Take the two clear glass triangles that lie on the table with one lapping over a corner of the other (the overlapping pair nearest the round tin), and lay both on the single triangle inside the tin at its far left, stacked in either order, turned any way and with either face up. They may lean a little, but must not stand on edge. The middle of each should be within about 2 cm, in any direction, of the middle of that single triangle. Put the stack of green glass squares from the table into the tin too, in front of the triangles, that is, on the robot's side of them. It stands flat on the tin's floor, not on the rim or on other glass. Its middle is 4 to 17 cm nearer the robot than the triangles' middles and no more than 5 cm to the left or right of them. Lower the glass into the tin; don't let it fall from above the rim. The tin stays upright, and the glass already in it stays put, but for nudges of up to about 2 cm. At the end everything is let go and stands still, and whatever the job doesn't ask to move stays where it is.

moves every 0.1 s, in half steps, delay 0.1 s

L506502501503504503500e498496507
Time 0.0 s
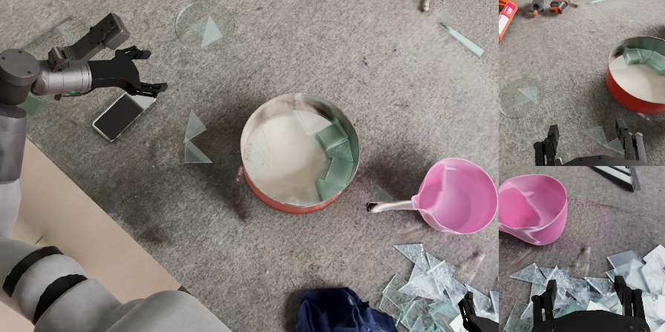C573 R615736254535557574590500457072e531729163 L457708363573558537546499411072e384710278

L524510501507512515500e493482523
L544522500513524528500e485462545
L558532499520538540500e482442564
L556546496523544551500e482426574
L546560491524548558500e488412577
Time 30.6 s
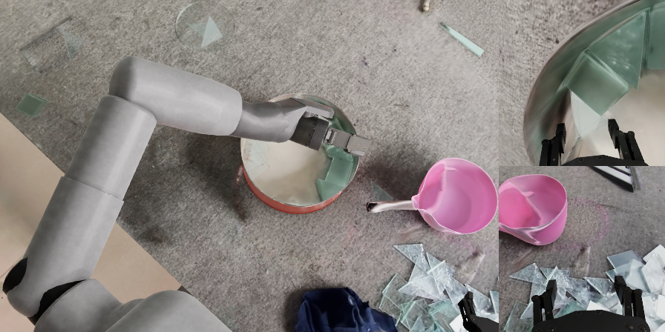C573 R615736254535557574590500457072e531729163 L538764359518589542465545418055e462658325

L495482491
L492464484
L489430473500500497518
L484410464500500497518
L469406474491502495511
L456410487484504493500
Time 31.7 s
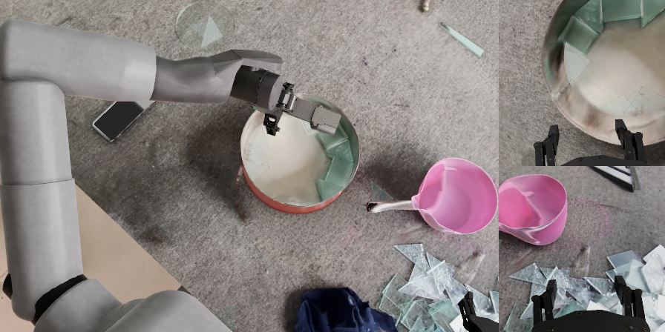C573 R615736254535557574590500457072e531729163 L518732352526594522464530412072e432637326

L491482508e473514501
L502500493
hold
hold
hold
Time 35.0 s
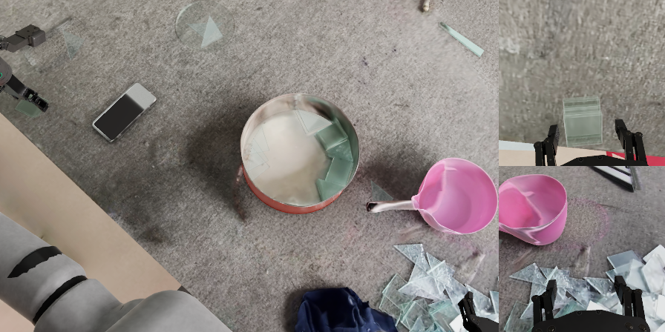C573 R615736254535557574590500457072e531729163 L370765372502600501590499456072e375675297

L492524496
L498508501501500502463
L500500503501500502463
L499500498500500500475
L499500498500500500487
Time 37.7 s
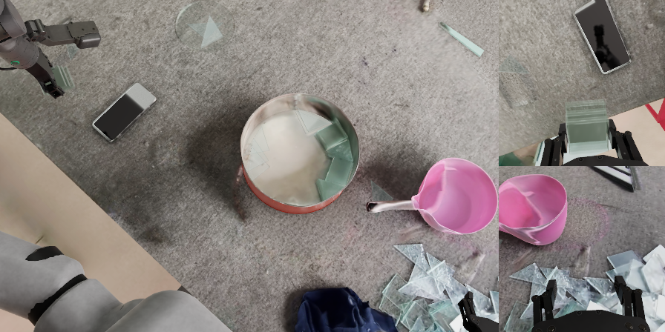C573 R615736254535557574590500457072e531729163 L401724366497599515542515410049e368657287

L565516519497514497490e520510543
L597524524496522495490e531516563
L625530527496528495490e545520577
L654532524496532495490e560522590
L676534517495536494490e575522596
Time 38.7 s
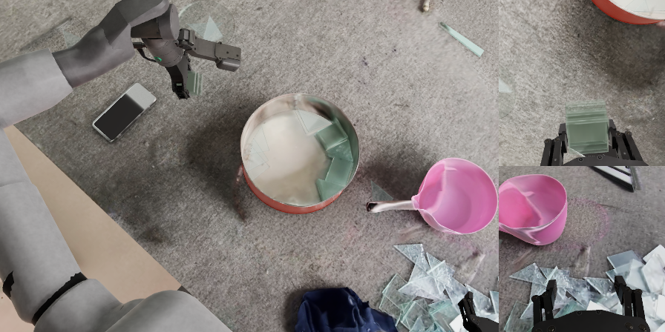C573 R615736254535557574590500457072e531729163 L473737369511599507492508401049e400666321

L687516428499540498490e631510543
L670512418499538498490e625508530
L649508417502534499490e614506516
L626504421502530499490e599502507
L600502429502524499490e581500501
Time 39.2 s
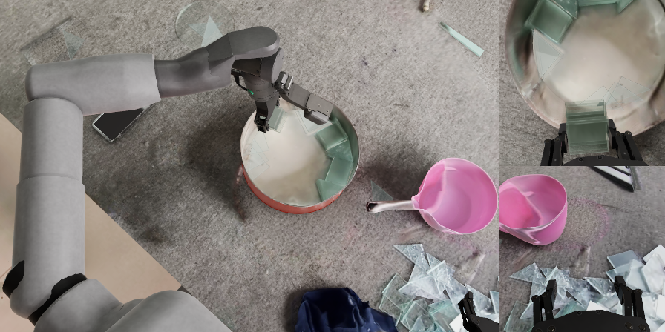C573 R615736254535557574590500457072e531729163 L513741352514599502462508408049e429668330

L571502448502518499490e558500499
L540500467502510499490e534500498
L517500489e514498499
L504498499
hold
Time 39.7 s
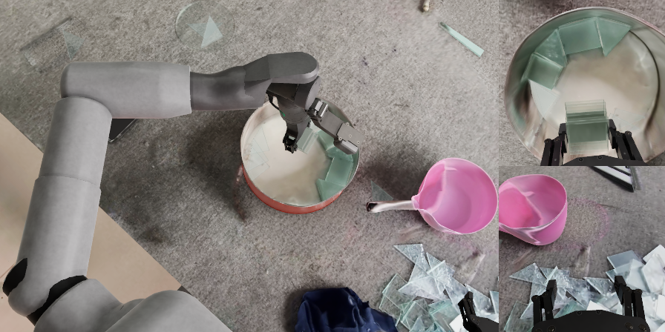C573 R615736254535557574590500457072e531729163 L529741340515599501450509414049e441668330

hold
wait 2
L500512497500500503490
L500524497499500506490
L499532498498500507490
L497528500498500507490e519486498
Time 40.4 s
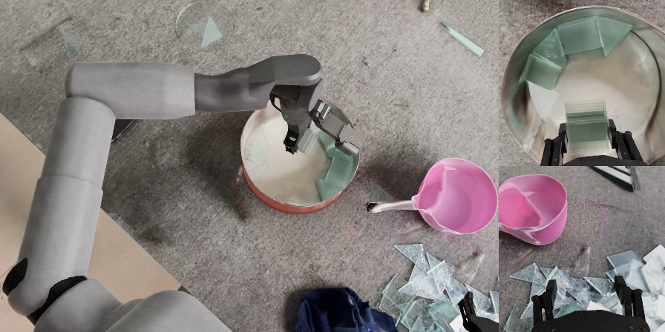C573 R615736254535557574590500457072e531729163 L529743340513599502450508414049e443669330

L497528500501500507490e520482499
L499526506503502507490
L498530501501500507490
L497532500498500507490
L497526500499500506490
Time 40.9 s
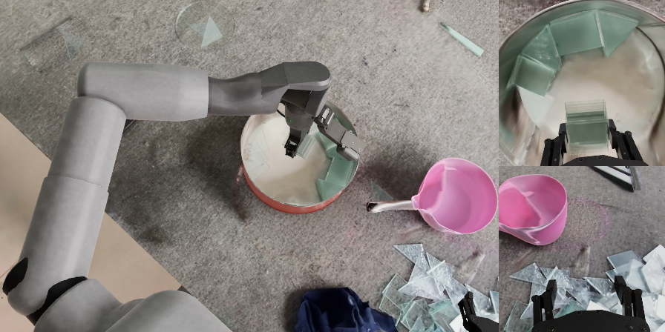C573 R615736254535557574590500457072e531729163 L529751340507600501450504414049e448667329

L497526500499500506490e520492496
L499530498499500506490e523490497
L498528504501500507490
L498528501501500507490
L497526500
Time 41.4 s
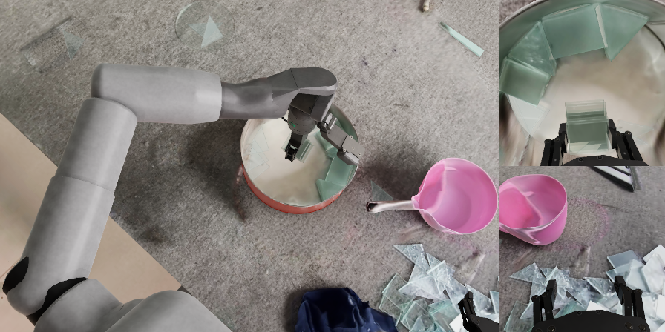C573 R615736254535557574590500457072e531729163 L529757340502600500450501414049e453667328

L496528498
L497530500
L499534498e515506496
L499526498e515502496
L497518503
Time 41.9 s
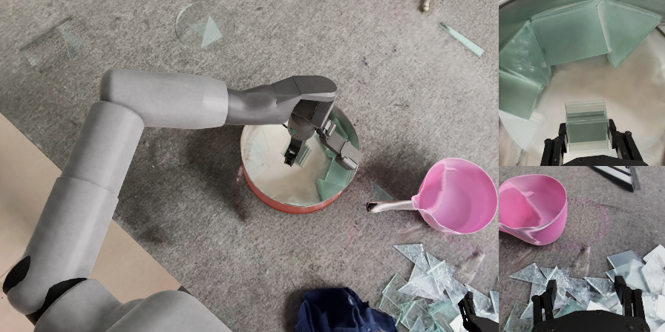C573 R615736254535557574590500457072e531729163 L528764340501600500449500414049e455670327

L501518502
L500516497
L497508497
L499502498498500501514
L499502498498500501514
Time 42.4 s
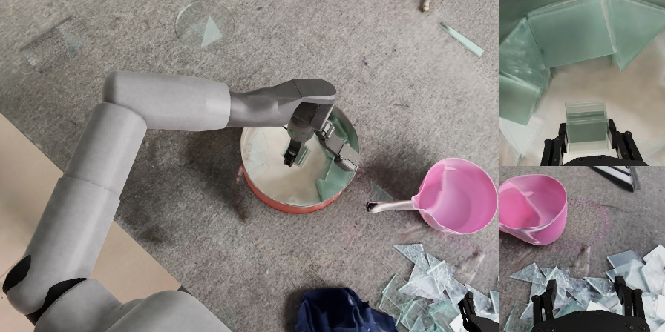C573 R615736254535557574590500457072e531729163 L528767340501600500449501414050e456671327

L499502498498500501511
hold
hold
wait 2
L500478500
L500456500
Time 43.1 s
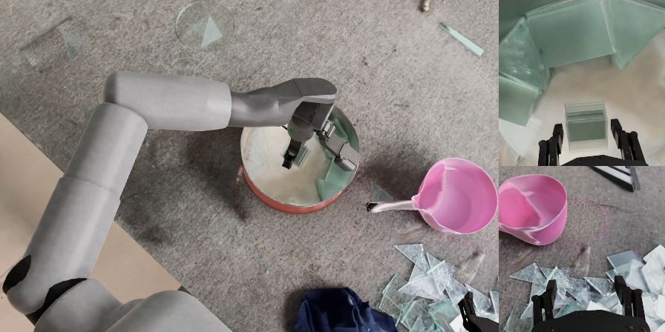C573 R615736254535557574590500457072e531729163 L528767340500600499449499414061e456670327

L501418504503500495500
L501396504504500492500
L504392505506500485500
L504398505508500481500
L501440504506498488500e465468505
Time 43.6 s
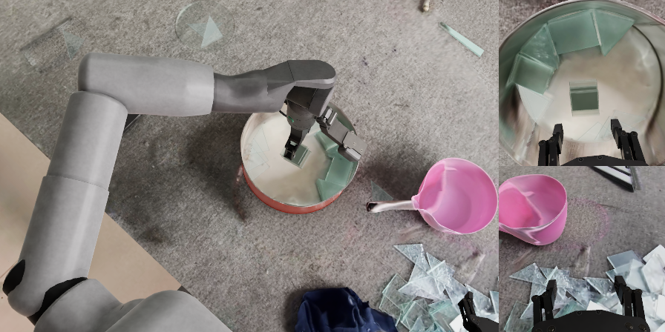C573 R615736254535557574590500457072e531729163 L528746340507600502449505414061e450660329

L503478503e490482500
hold
hold
hold
hold
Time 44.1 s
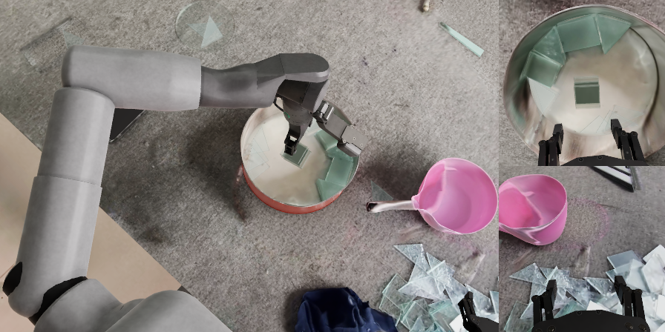C573 R615736254535557574590500457072e531729163 L529741340510599504450508414061e446657330

hold
hold
hold
hold
hold
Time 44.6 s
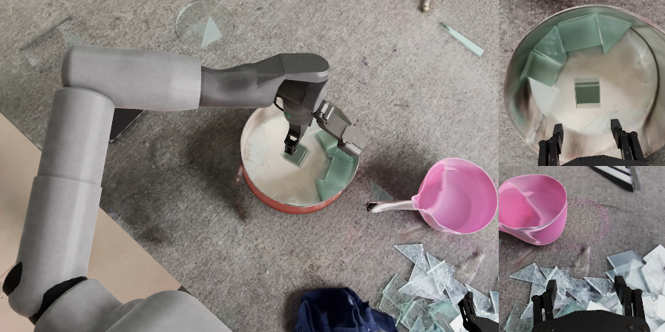C573 R615736254535557574590500457072e531729163 L529741340511599504450509414061e446657330

hold
hold
hold
hold
hold
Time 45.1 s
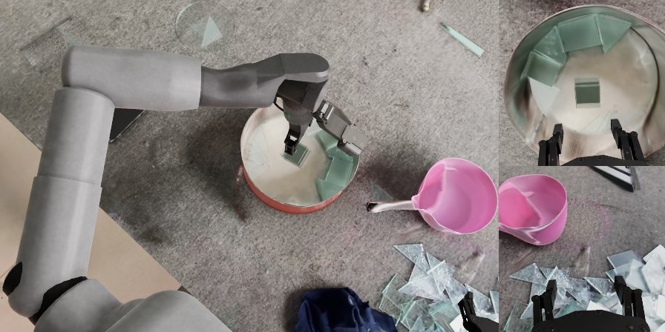C573 R615736254535557574590500457072e531729163 L529741340511599504450509414061e446657330

done
